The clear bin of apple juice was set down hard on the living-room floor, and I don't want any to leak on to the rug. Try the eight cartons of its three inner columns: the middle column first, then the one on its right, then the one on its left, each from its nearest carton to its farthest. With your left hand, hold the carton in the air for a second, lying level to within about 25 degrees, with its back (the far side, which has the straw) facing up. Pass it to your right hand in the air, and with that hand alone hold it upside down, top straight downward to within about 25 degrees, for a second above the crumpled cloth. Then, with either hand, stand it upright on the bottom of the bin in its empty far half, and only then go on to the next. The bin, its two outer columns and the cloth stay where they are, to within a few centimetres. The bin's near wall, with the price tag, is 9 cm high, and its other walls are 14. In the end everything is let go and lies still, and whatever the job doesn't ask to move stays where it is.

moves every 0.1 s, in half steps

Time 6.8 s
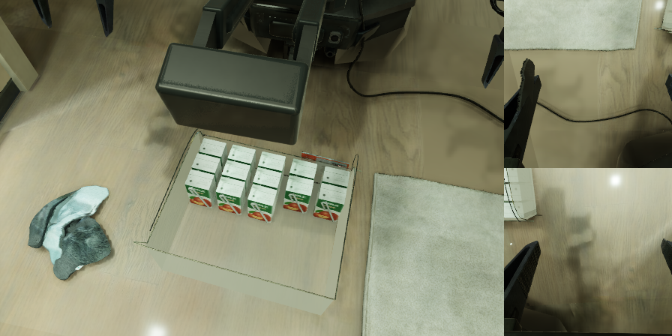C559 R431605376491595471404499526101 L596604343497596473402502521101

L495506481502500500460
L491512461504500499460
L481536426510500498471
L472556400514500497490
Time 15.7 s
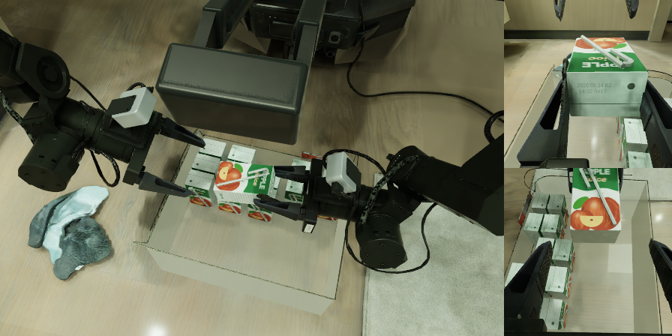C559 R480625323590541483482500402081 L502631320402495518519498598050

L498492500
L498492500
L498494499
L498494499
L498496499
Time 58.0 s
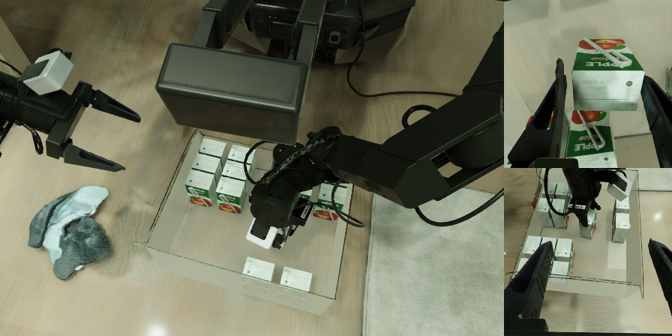C559 R457614328590541483482500402080 L511675321492598484411500545058

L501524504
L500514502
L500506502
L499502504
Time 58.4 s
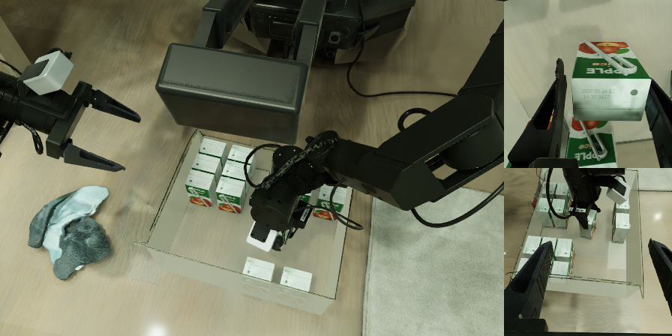C559 R457614328590541483482500402080 L511677320492598484411500545058

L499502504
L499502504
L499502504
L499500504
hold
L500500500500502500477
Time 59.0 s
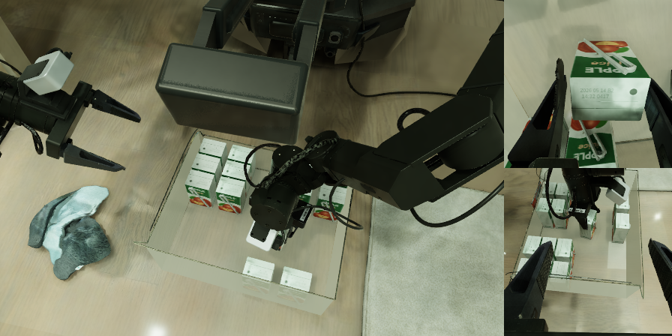C559 R457614328590541483482500402080 L511678321492599485411500546054

L500502500500502500477
L500494500500500500485
L500486500500500500486
L500454500500500500486
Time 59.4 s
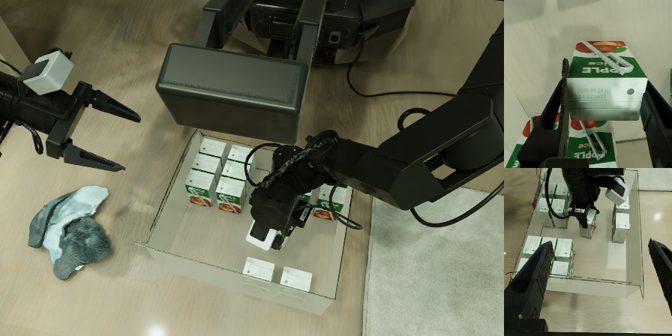C559 R457614328590541483482500402080 L512677321493599485412501547050

L501426498
L492388494499500506490
L488372495498502511490
L488388495499516523490
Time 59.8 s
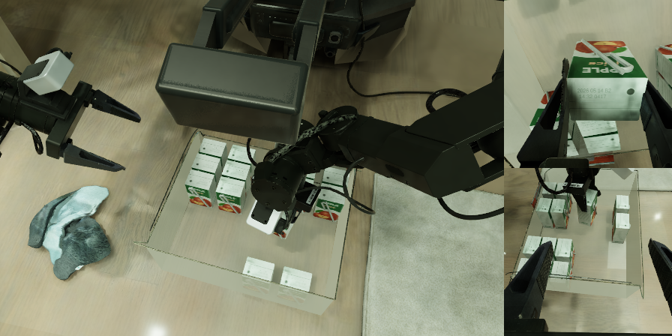C559 R457614328590541483482500402080 L511658321489598485413498550050

L487412497500528535490
L489440496498540546490
L488454495496546554490
L492462492491544558490
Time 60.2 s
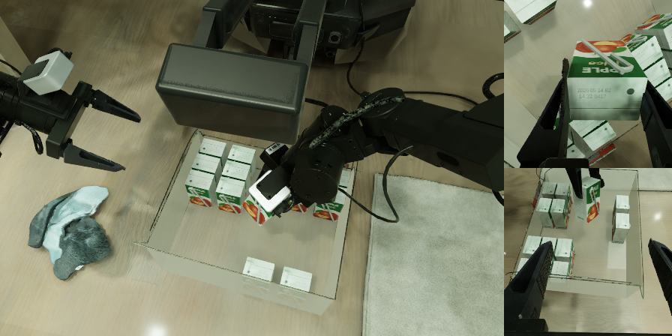C559 R457614328590541483482500402080 L507646322453588494438472574050

L497466488487542557490
R510504500 L496466491483540558490
R520510497 L493466489479538560490
R546518495 L491464490475534561490
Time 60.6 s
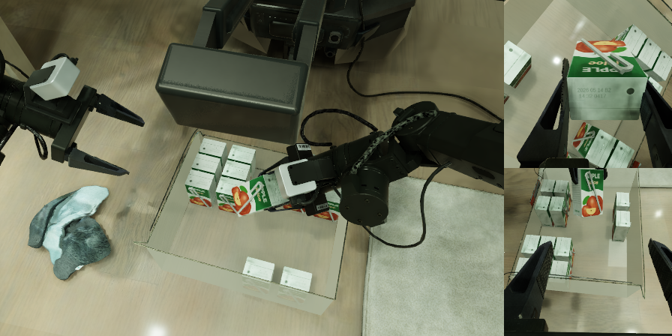C559 R459617327589543483481500402080 L505641322420560504478464591050

R562522494 L493466487473530562490
R575522495 L491466490472526564490
R579526496 L490470492470522565490
R580530498 L490472492470516563490
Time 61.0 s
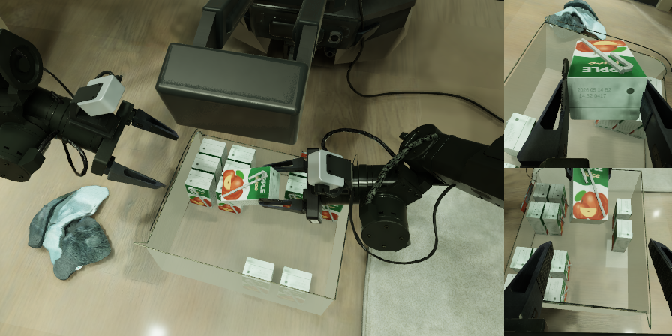C559 R472622324589543482481498402080 L503634321403521514509480597050

R575528497 L490472492469514561490
R557520499 L492478492476508547490
R541514501 L492484492483504533490
R521506501 L494488493490502517490
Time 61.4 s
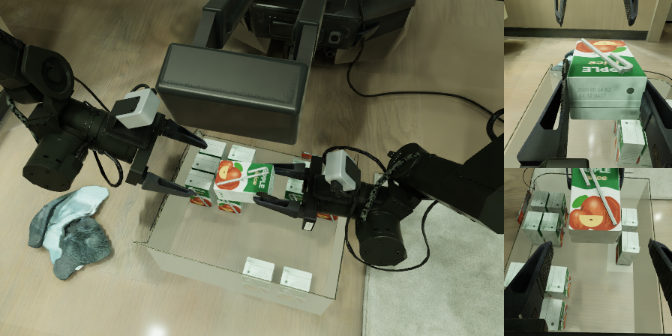C559 R481626324589542483482499402080 L502631321402496519519497598050

R511502502 L497492495496500507490
L499492496
L499492496
L498490499
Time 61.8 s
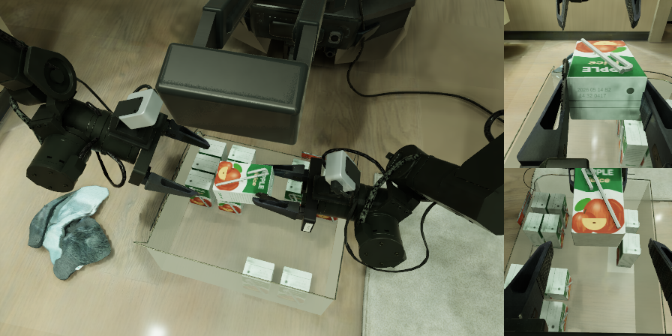C559 R482626324589541483482499402080 L502631320402495518519499598050

L500490498
L500492498
L500494498
L498494499
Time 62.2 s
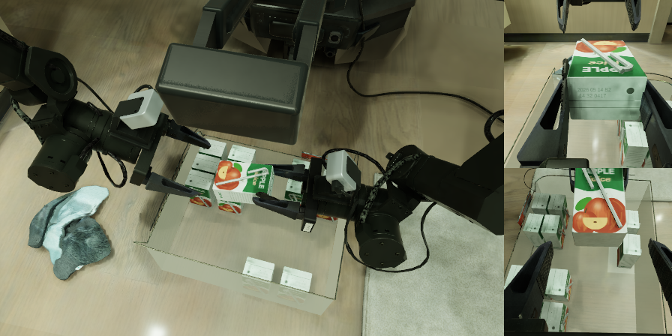C559 R482626324590541483482499402080 L502630320402494518519499598050

L498496500
hold
hold
hold
R504502499
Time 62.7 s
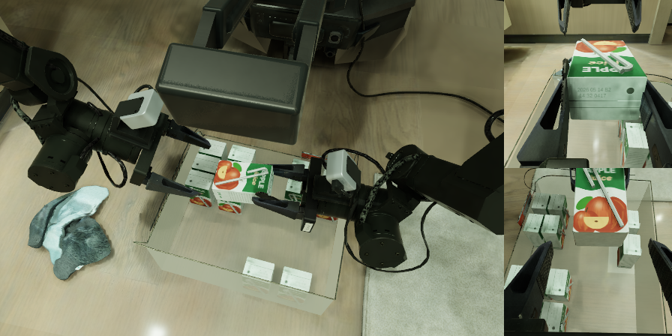C559 R482627324590541483482499402080 L501630320402494518518500598050

R508504498
R520510497
R530514495
R539518493
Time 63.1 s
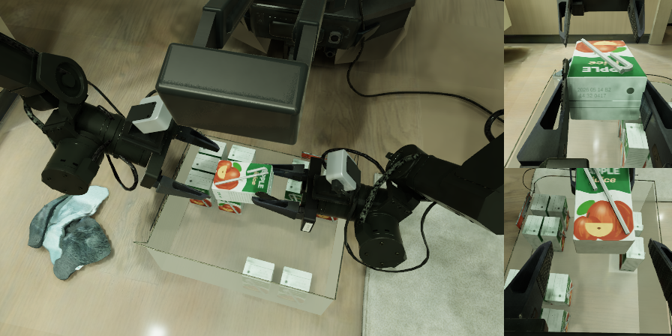C559 R487629323589542483482500402080 L501630320402494518518500598050

R545520489
R543518492498500500500
R537516493
R525510494
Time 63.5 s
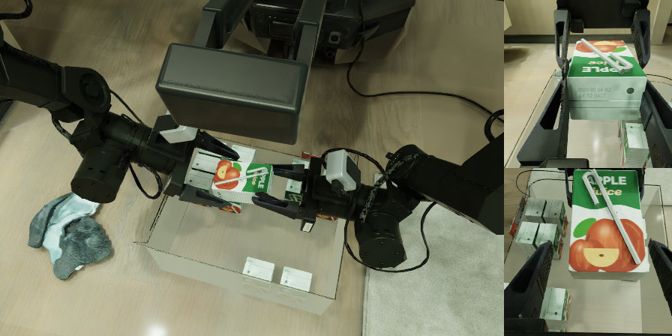C559 R494632322589542483482499402080 L501630320402494518518500598050

R517508494
R507504496500500500460
R503500497500500500460
R501500498500500500469
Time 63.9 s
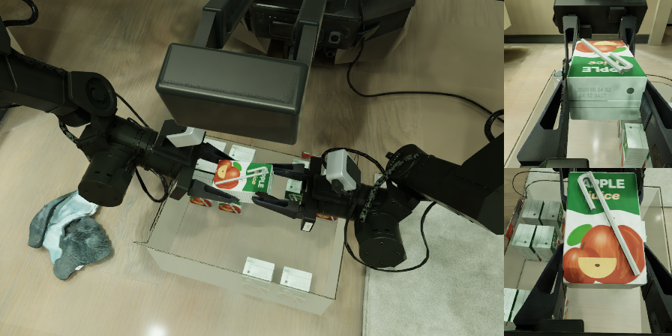C559 R495633321589542483482499402051 L501630320402494518519499598050

R502500500500500500485
R502500500500500500485
R502498500500500500485
L502500500500500500531
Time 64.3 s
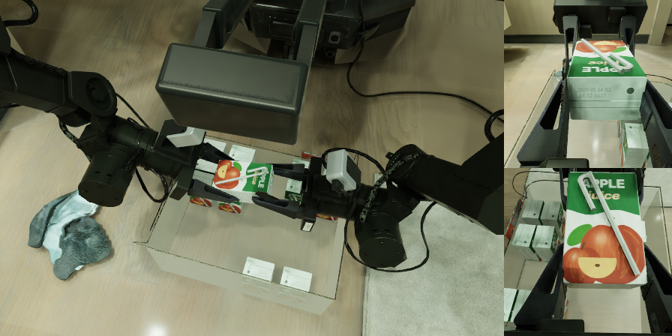C559 R495634321589543483481499402051 L501630320402493519519500598054

L504500499500500500531
R492496502 L503502497501500498522
R484496502 L503506497
R451498501500500510490 L503506497
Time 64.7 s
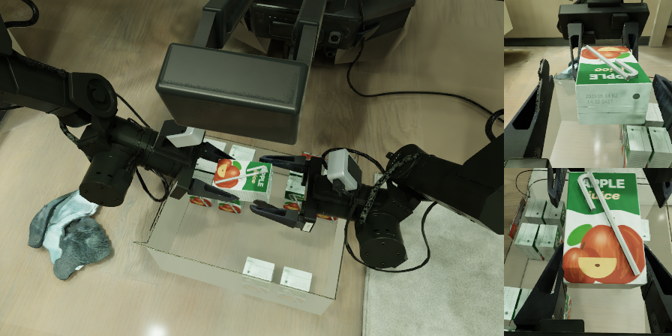C559 R494634322589543484482500402051 L501629320402493518518500598079

R426496501501500520490 L504506501
R391494499504502542490 L504506499
R368494498508502562490 L504506499
R355488497510502570490 L502504500
